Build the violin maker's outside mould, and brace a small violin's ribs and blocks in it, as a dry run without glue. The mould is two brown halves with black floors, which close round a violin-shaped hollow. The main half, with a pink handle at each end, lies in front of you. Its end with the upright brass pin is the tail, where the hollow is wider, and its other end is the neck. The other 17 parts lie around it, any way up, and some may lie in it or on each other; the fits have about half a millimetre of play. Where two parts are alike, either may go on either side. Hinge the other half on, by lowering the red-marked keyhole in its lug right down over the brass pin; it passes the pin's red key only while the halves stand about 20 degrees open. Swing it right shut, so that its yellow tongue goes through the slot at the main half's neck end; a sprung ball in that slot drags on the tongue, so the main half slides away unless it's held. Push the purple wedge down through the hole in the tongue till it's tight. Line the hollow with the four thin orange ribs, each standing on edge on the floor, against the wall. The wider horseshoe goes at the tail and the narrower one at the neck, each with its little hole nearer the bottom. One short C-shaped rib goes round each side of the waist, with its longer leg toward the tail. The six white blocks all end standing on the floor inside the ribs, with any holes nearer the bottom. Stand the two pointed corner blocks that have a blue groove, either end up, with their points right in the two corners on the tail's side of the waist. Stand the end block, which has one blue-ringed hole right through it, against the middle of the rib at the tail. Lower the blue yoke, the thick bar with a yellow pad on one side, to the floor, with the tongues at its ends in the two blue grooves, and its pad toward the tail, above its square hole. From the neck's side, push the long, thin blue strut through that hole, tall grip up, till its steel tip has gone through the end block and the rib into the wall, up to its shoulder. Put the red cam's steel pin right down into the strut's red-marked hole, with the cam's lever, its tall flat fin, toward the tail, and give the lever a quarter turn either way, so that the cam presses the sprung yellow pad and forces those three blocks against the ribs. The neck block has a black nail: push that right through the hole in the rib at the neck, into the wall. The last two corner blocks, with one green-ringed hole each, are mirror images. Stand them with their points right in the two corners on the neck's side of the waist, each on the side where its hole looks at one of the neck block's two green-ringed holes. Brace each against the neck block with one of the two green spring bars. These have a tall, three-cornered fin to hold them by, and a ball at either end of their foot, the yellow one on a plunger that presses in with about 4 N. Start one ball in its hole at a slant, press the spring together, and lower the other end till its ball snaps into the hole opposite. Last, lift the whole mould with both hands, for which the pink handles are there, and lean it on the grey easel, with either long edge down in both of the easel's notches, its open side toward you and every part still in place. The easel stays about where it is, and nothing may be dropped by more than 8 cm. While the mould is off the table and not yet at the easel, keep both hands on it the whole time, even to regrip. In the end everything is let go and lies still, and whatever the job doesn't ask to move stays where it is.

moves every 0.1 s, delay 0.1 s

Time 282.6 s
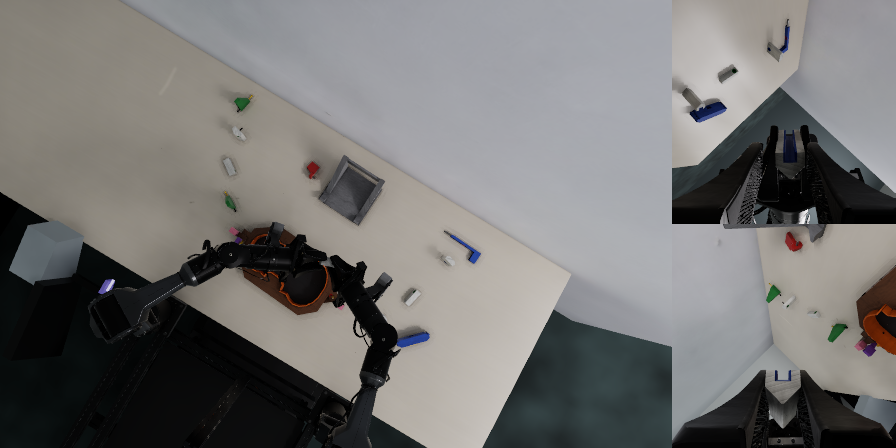C585 R496765250449539576463570439020 L490763250591541494536428559034

hold
hold
hold
hold
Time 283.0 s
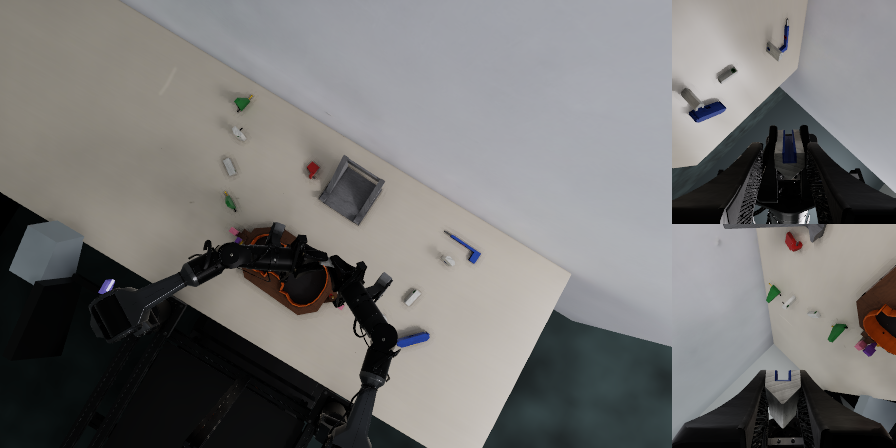C585 R496765250449539576463570439020 L491763250591541494536428559034

L500499501
L499499502498499500500
L499499502
L499499502
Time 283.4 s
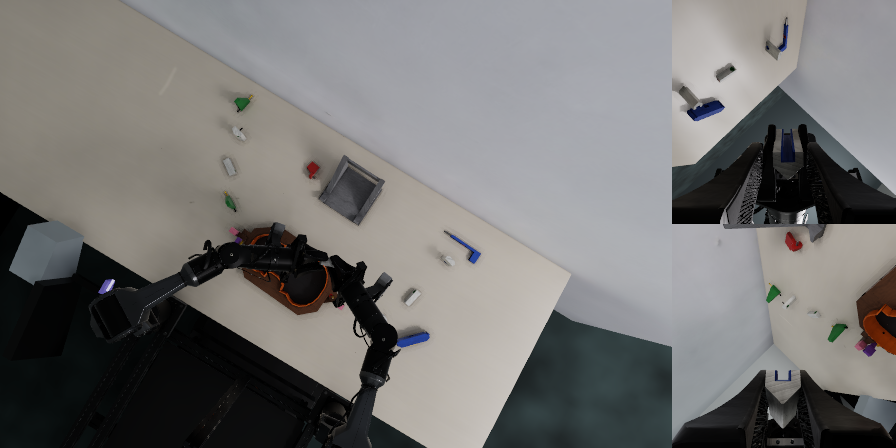C585 R496765250449539576463570439020 L491762250591540494535429560034

hold
hold
hold
hold
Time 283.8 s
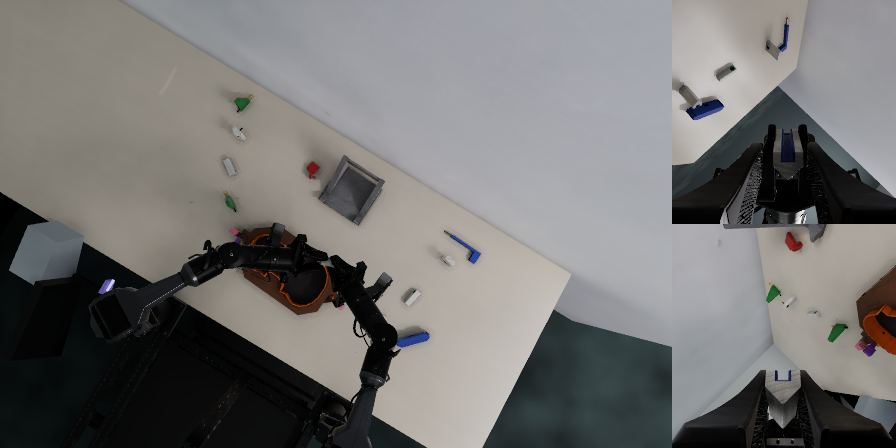C585 R496765250449539576463570439020 L491762250591540494535429561034

hold
hold
hold
hold
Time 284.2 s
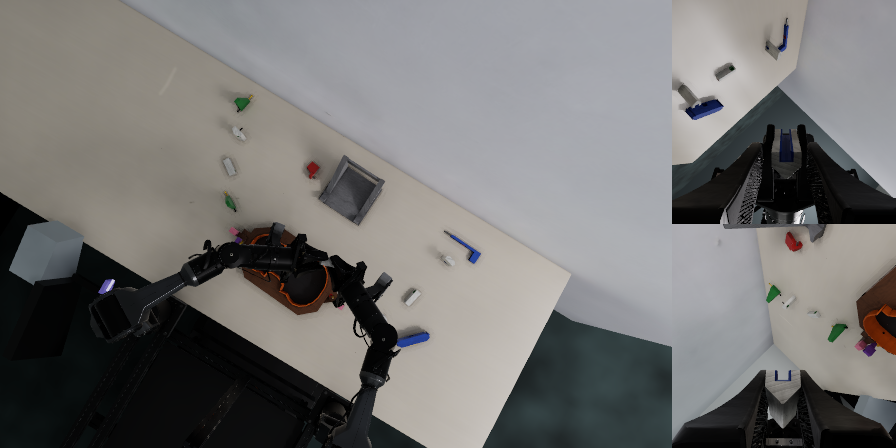C585 R496765250449539576463570439020 L491762250591540494535429562034

hold
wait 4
L500500500500500500466
L500500500500500500466
L500500500500500500480
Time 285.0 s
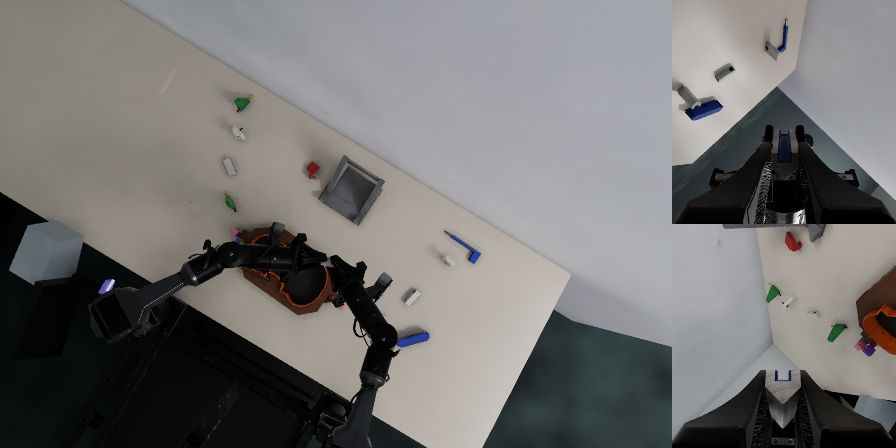C585 R496765250449539576463570439020 L491762250591540495535429562020

L500500500500500500481
L500500500500500500481
L500501499500500500481
L500500500
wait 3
R500499500500500500515
R500500500500500500515
R500499500500500500513
hold
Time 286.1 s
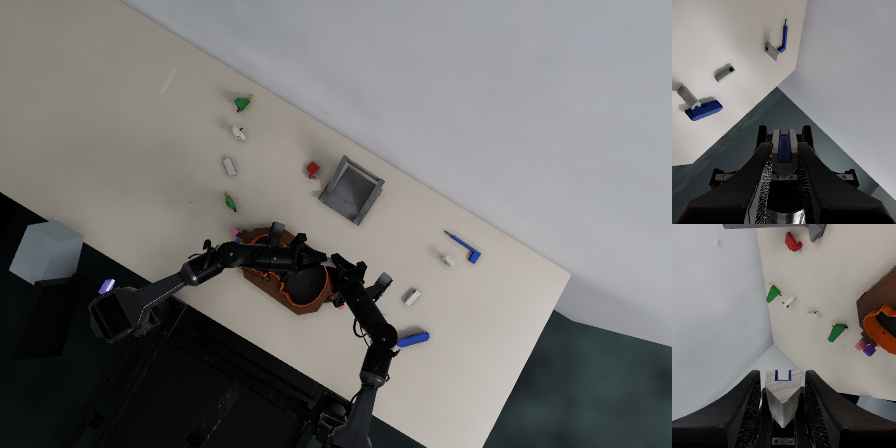C585 R496765250449539576463570439033 L491762250591540495535429561020

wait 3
R502499496
R504497493
R506495488
R509493483
R511492478
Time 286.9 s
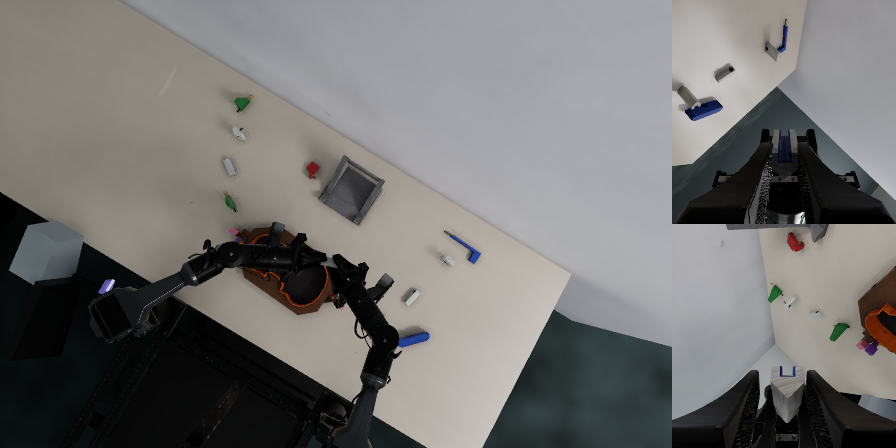C585 R497763249449538577462570440034 L491762250591540495535429561020

R511492476
R508493474501497495500 L495502493504504502490
R505494472502495491500 L490504487507508504490
R499496471503492485500 L488509479512514506490
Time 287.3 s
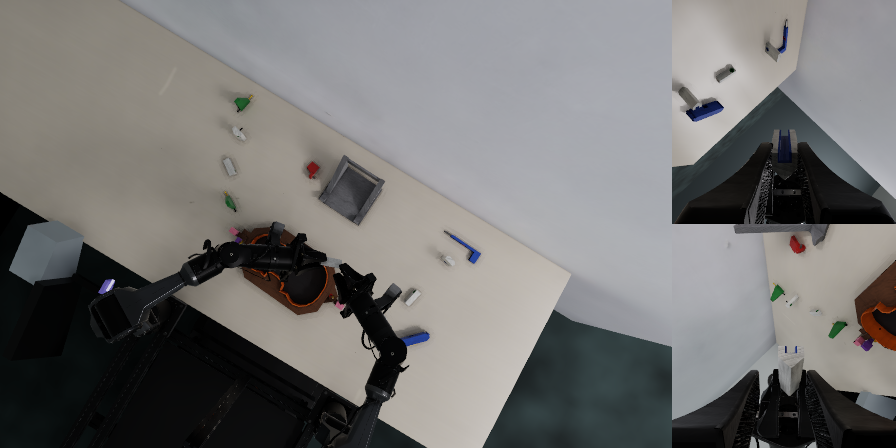C585 R501760243449538577464572441034 L490763250591541495536429560020

R496498471504490481500 L488512471514518507490
R493501471504489479500 L488516469516520508490
R491502472505488478500 L489518468516520509490
R492504473505488477500 L488519470516520509490
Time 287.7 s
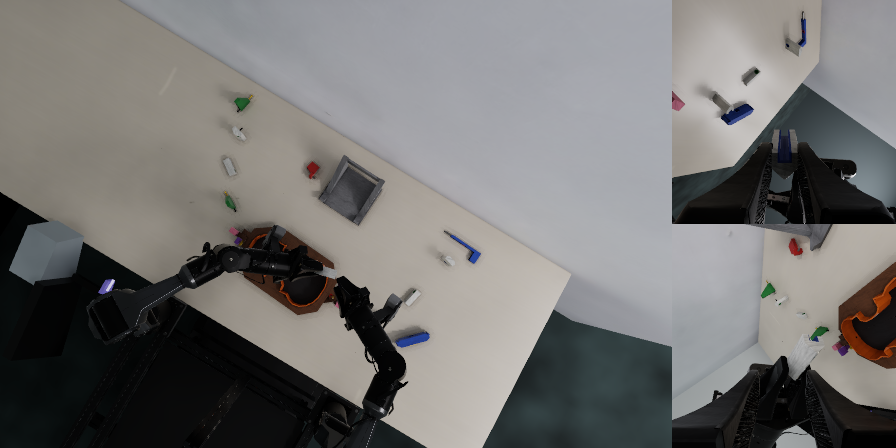C585 R500758235450544575484580442034 L488766244586549487550424542020

R493505474505488477500 L488520472516520509490
R494506475504488477500 L487519474517520508490
R493506476504488477500 L487520476517520508490
R494507476504488477500 L486520478517520508490
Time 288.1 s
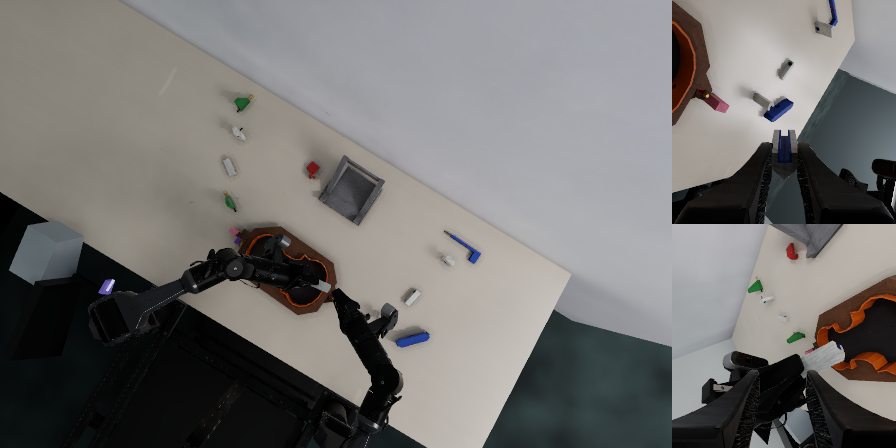C585 R499758228453551572509584447034 L484773236577560480563425517020

R494507476504488477500 L485521479516520509490
R496508476504488477500 L485521481516520509490
R496508477504488477500 L485522483516520509490
R497508477504488477500 L485521486516520509490
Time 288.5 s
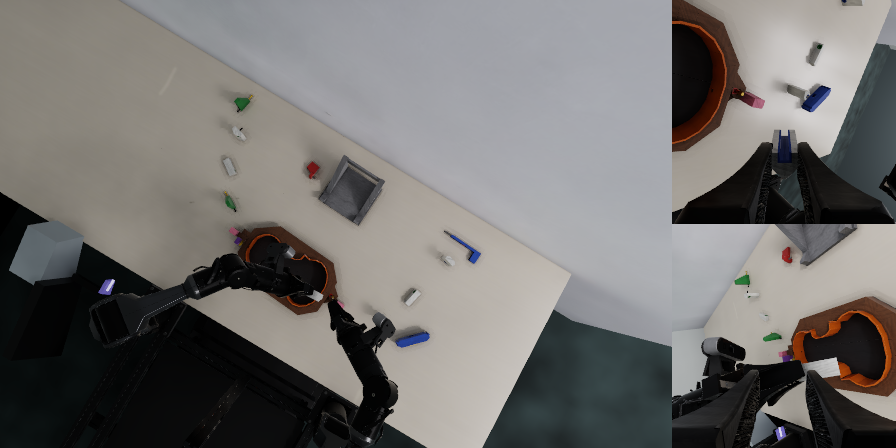C585 R498758222458557570535582454034 L480779230566571476571430490020

R498508478504488477500 L485522488516520509490
R499509478504488477500 L485522490516520509490
R500509478504488477500 L485521491516520509490
R501510479504488476500 L485520493516520510490
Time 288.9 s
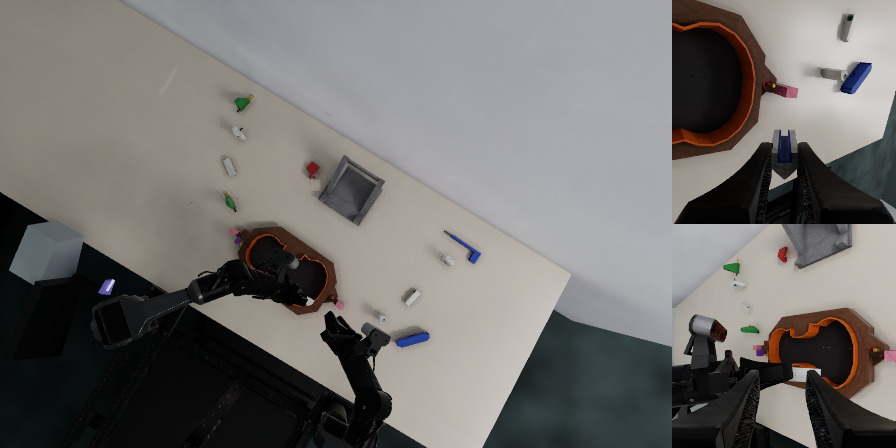C585 R498759216463562569556574463034 L476784227556579476572439468020

R502509480504488476500 L485520495516520510490
R503510481504489476500 L485519497516520510490
R505510482504489476500 L484519498516520509490
R506511482504489476500 L485518500516520509490
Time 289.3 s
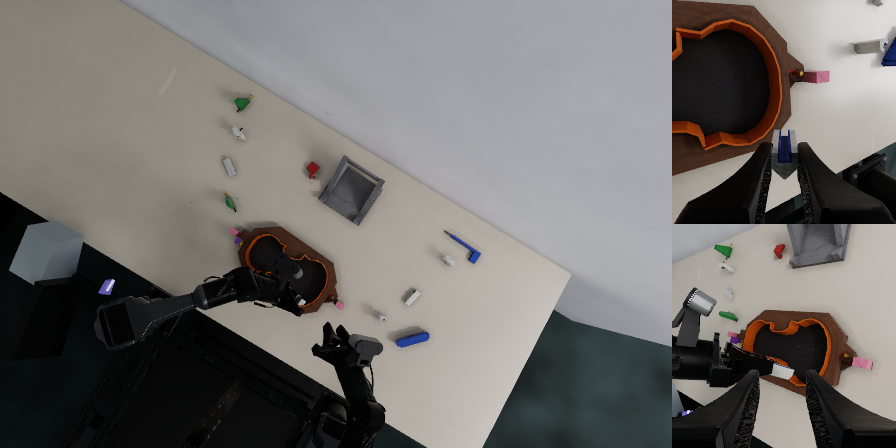C585 R498761210470568567578558476034 L471791226541589481567456441020

R506512482503489476500 L485518501516519510490
R506516484503490478500 L485518503516519510490
R506519486503491480500 L486517504516519510490
R506516491502494486500 L490511503511514507490
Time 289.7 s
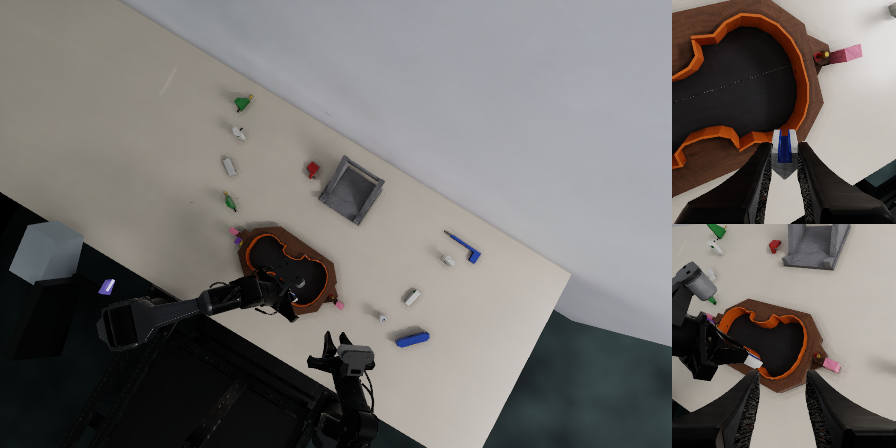C585 R499764204478571567591539488034 L466796226530595489557474422020

R504510495501496491500 L491512504511513507490
R503504498501498495500 L491511504510513507490
R502502498500499497500 L492511504510512507490
R502502498 L493511504508510506490
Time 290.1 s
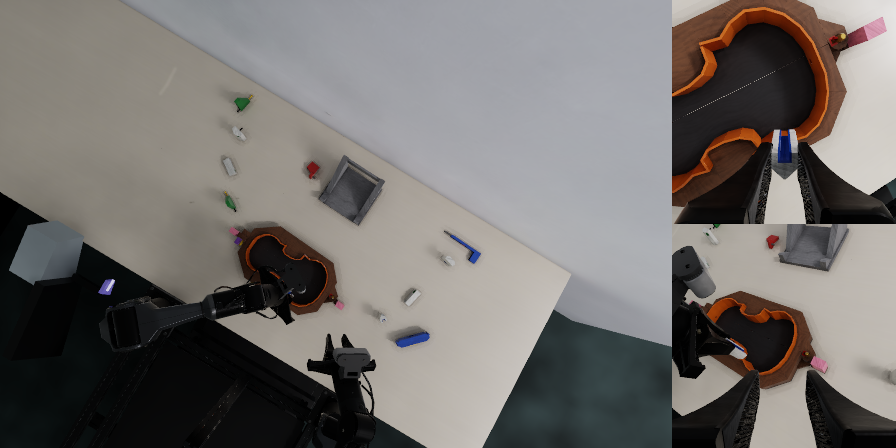C585 R500767203481572567594532492034 L464799228523597497546487412020

R502502498 L494510503506508505490
R502502498 L495510502505507504490
R502502498 L494511501505507504490
R502502498 L494512502505507504490
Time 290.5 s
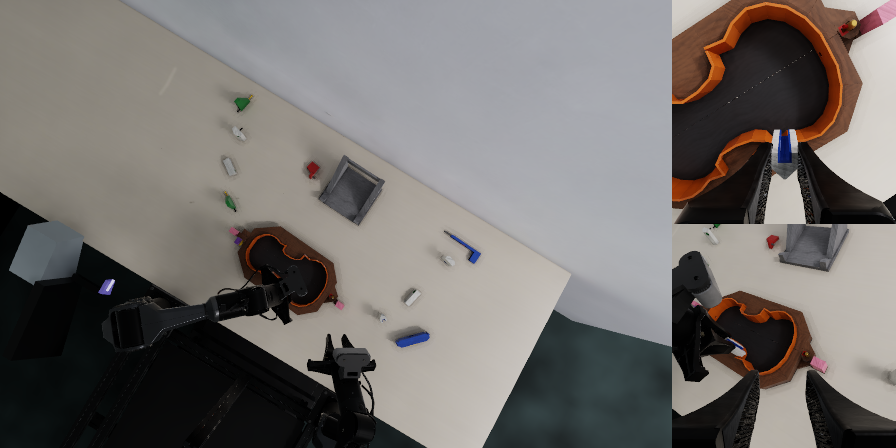C585 R500767203481572567594532492034 L463801229519598502539494408020

R501502498 L494512501504506504490
R501502498 L496509501503504503490
R501502498 L498507500502502502490
R502502498 L498505500
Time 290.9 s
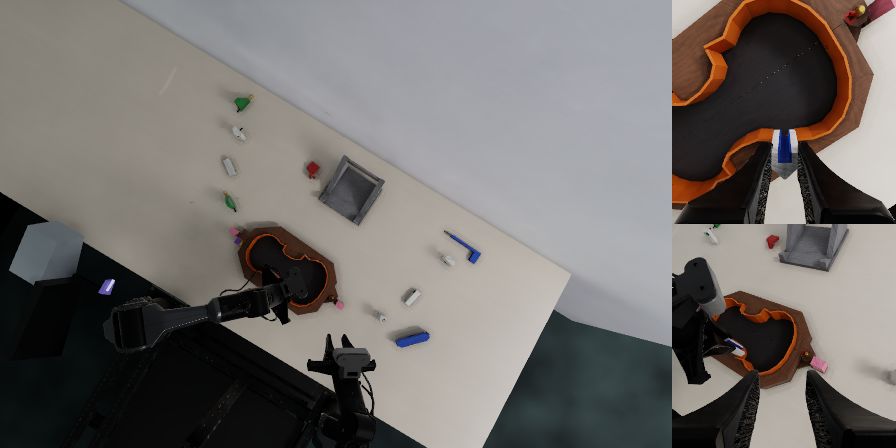C585 R500767203481572567594532492034 L462803230516599504535498406020

R502502498 L498505499
R502502498 L498504499
R501503498 L498504499
R501502498 L498504499
R501502498 L498504499
R501502498 L498504500
R502502498 L499504500
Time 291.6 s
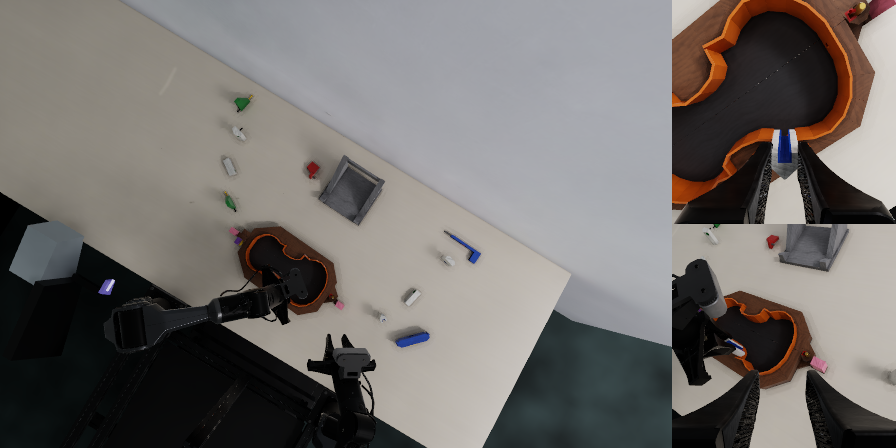C585 R500767203481572567594532492034 L462803229516599505534499406020

R502502498 L499503500
R502502498 L500502500
R501502498
R501503498
R501502498
R501502498
R502502498
R502502498
R502502498
R501502498
R501502498
R501502499
R501502499
R501502499
R501502499
R501502499
R501502499
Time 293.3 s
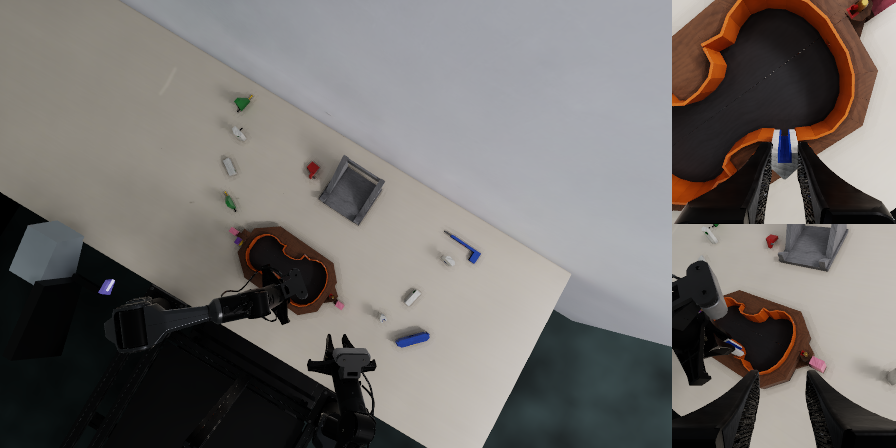C585 R500767203481572567595531493034 L462804229515599505534500406020

R501502499 L500503501
R501502499 L500506501
L500508502
L500506502
L500506502
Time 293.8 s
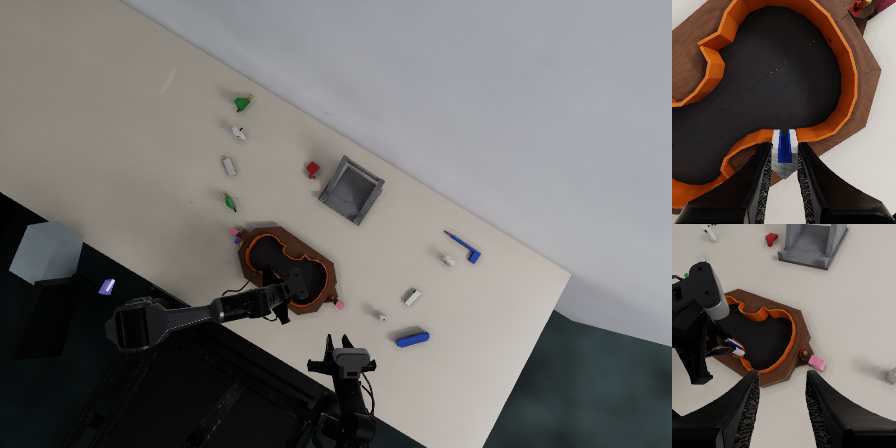C585 R500767203481572567595531493034 L461806229515599505534500406020

L500507502
L500508502
L500509501
L500509500
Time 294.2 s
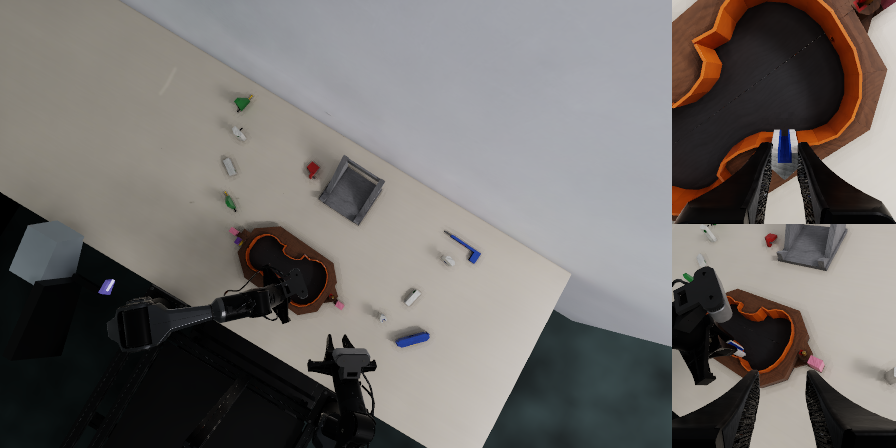C585 R500767203482572567595531493034 L461808229515599505534500406020

L500509499
L500506499
L500506499
L499506500
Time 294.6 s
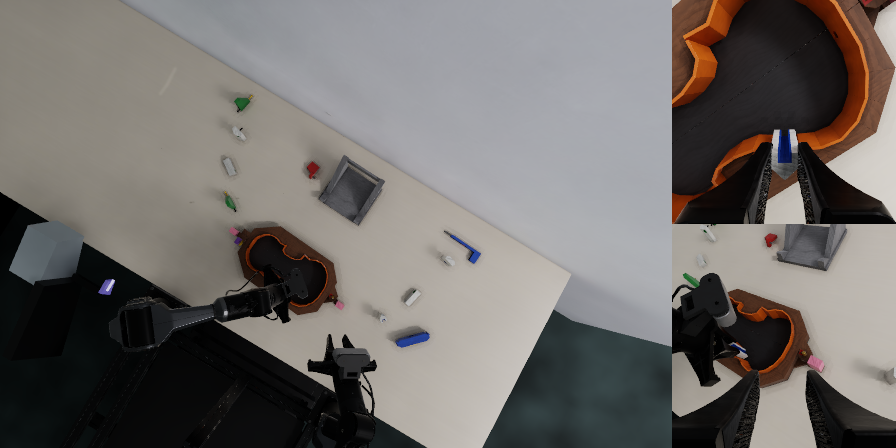C585 R500767203482572567595530493034 L461811229515599505533500406020

L499506500
L498506499
L498507499
L497506499
